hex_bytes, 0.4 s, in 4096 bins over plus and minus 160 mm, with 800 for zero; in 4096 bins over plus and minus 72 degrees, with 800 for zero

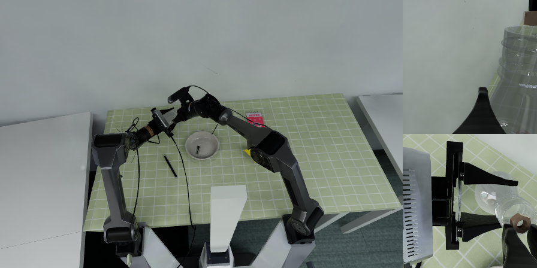R -105 770 634, -46 75 47, 71 1 70, 15. L -142 826 672, 70 11 70, 53 58 -62, 49. Camera 930, -2 82 56, 100 3 0

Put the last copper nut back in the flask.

7FD8018088057FC804E5A8008008008008008008EA
